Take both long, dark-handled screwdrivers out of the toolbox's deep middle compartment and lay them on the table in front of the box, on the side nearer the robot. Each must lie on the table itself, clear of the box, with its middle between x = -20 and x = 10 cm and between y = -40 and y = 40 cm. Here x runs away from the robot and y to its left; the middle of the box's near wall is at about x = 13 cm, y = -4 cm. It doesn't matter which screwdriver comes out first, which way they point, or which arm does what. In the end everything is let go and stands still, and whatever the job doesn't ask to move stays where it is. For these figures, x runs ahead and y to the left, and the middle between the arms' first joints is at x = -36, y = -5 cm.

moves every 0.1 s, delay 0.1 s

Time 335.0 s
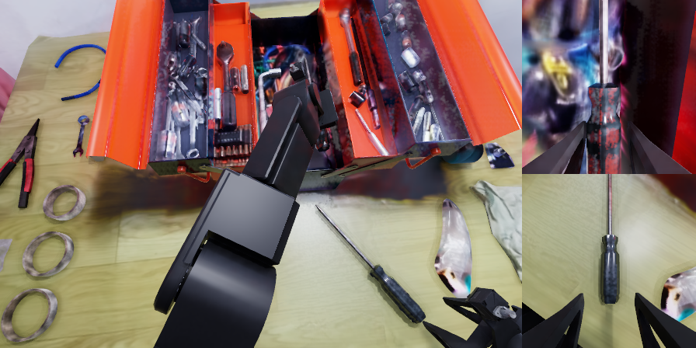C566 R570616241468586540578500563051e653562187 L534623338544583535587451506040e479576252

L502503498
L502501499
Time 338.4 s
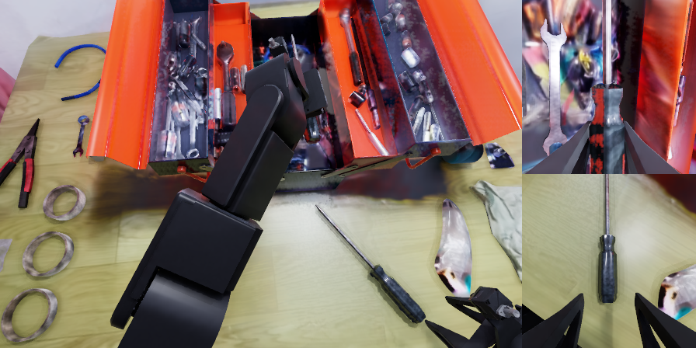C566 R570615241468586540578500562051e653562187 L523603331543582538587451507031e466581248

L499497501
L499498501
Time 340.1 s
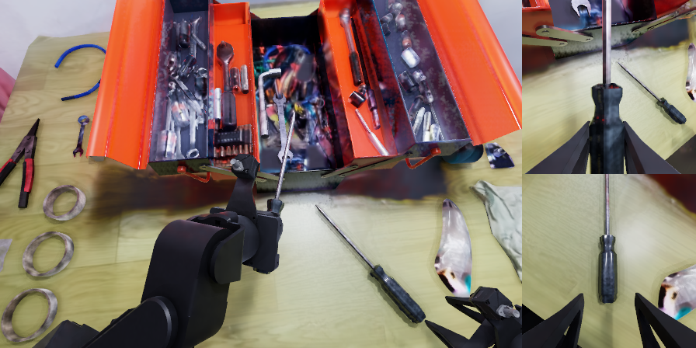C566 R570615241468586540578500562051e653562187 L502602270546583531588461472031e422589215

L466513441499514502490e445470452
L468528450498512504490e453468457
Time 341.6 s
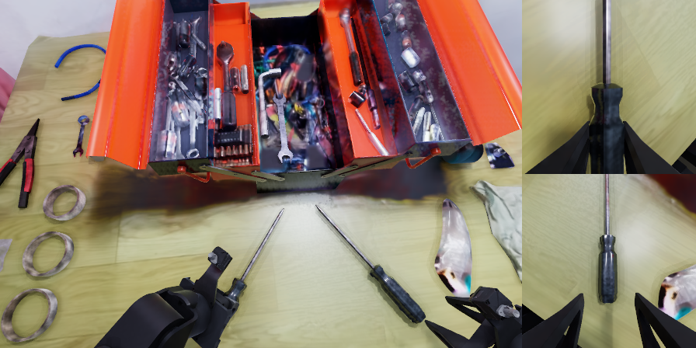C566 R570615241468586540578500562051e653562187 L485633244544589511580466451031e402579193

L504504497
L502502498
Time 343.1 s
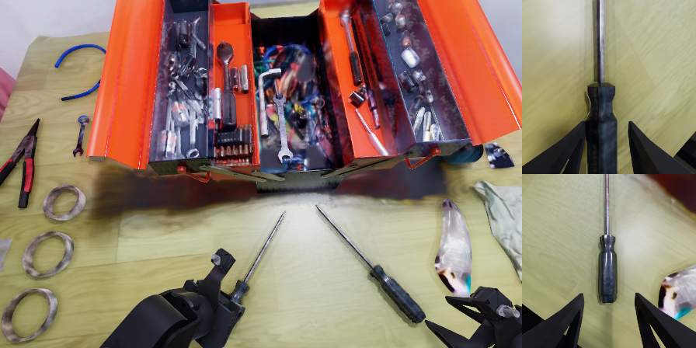C566 R570615241468586540578500562051e653562187 L487632242546589509580464452042e402579192

L474465497504499500500
L472462496505498499500
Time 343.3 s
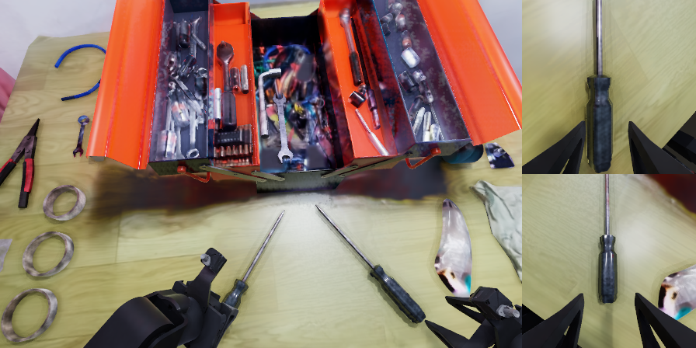C566 R570615241468586540578500562051e653562187 L483626242546588510580464452042e399575191

L475468495504499500500
L480474498504499500500
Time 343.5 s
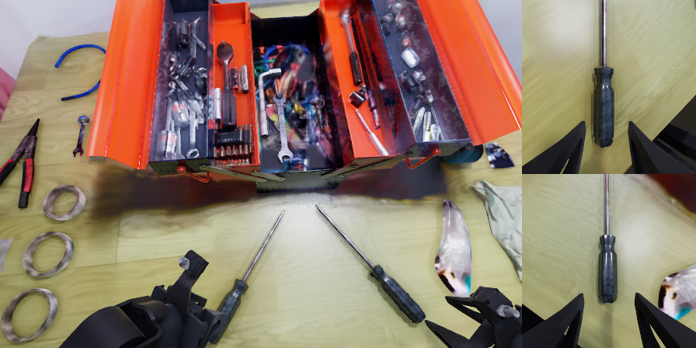C566 R570615241468586540578500562051e653562187 L478619241547587513580464452042e394569188

L490485498
L493494497
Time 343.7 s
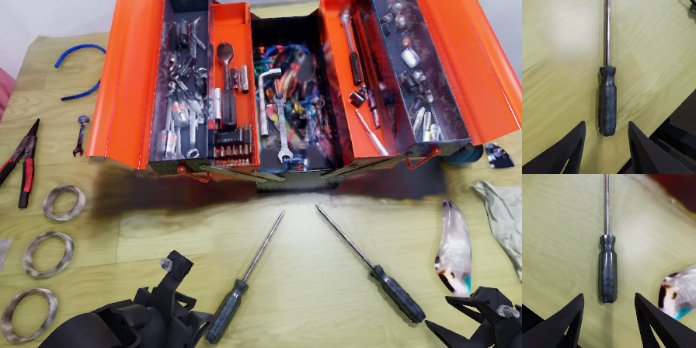C566 R570615241468586540578500562051e653562187 L475615241547587515580465452042e391564187

L497498499
L496498499
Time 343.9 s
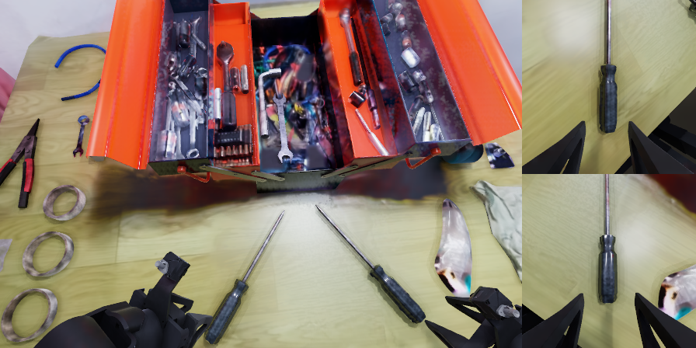C566 R570615241468586540578500562051e653562187 L475615241547587515580465452042e391564186

L496498499
L496498499
L497498499
hold
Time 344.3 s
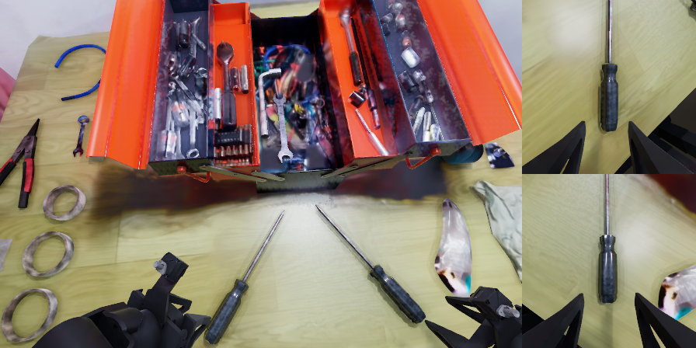C566 R570615241468586540578500562051e653562187 L474615240547587516581465452042e391563186

hold
hold
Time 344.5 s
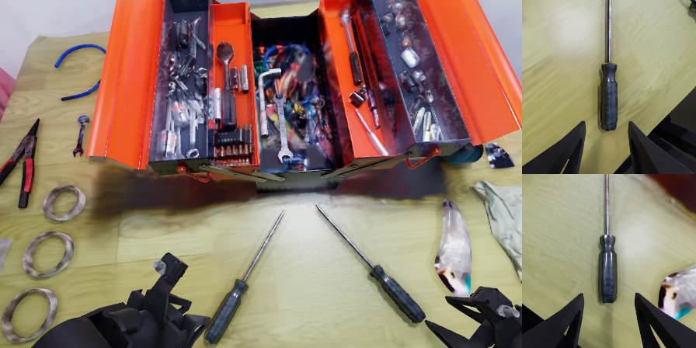C566 R570615241468586540578500562051e653562187 L474614240547587515580465452042e390563186

hold
hold
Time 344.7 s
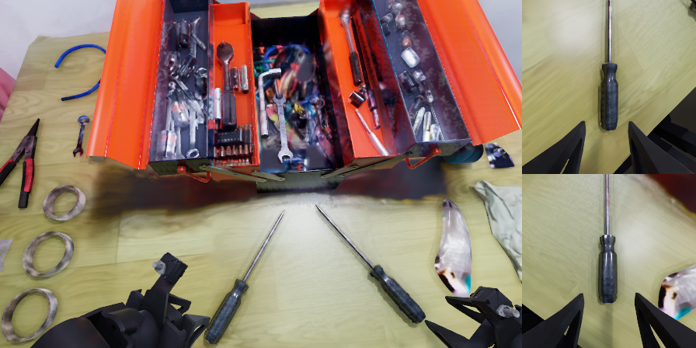C566 R570615241468586540578500562051e653562187 L474614240547587515580465452042e390563186

hold
hold
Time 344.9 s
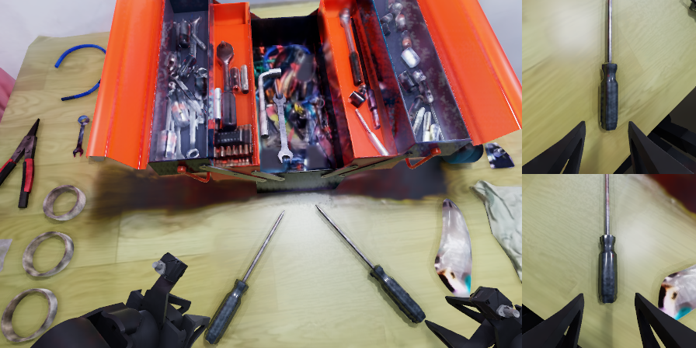C566 R570615241468586540578500562051e653562187 L474614240547587515580465452042e390563186

hold
hold
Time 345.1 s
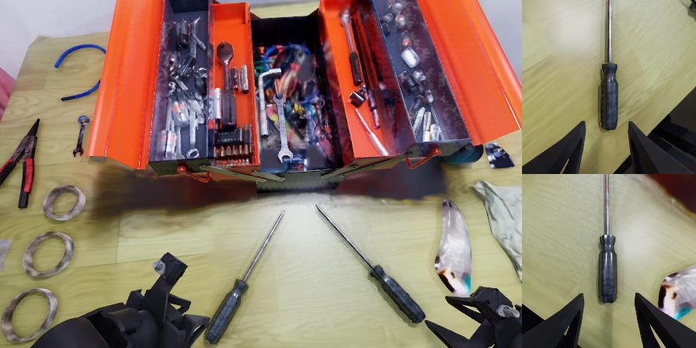C566 R570615241468586540578500562051e653562187 L474614240547587515580465452042e390563186

hold
hold
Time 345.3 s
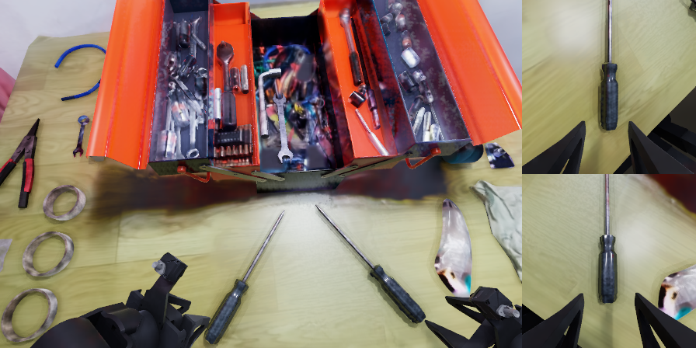C566 R570615241468586540578500562051e653562187 L474614240547587515580465452042e390563186

hold
hold
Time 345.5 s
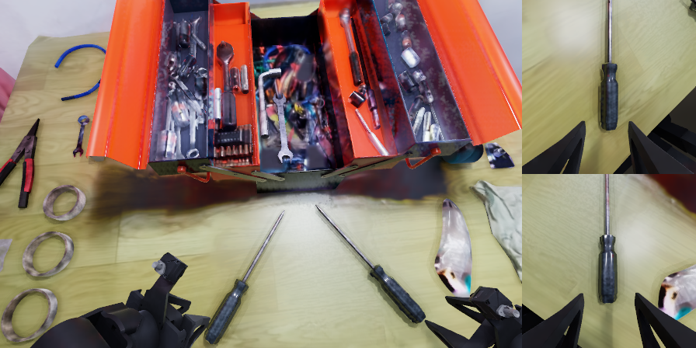C566 R570615241468586540578500562051e653562187 L474614240547587515580465452042e390563186

done
